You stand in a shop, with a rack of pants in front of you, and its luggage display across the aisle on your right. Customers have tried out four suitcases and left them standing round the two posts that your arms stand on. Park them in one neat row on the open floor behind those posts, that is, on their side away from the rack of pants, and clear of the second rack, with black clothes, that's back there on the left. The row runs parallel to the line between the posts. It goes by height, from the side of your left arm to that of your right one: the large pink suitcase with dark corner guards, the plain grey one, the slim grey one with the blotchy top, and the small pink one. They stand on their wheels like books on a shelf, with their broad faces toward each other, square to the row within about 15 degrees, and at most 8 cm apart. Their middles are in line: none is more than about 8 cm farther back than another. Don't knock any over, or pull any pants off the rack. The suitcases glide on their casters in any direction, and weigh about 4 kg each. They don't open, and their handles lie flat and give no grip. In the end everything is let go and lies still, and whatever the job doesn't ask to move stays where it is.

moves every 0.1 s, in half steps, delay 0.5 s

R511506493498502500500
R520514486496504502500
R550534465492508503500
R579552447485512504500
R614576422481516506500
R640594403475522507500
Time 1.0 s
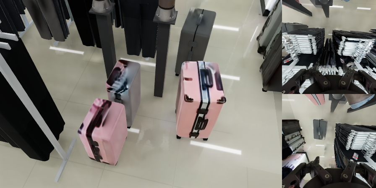C553 R580661718511588547402501521088 L427661754509587548402499519088

R654606383473524509500
R662614370471526511500
R658618353470526513500
R653620342470528513500
R640620331470528515500
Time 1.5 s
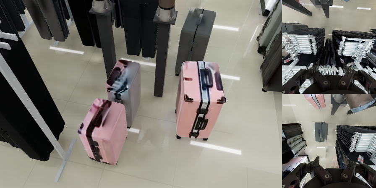C553 R588667713512590542403501525088 L427661754509587548402499519088

R631622322470528515500
R616622312470528515500
R605620305472528517500
R588620297472528517500
R576620293472528519500
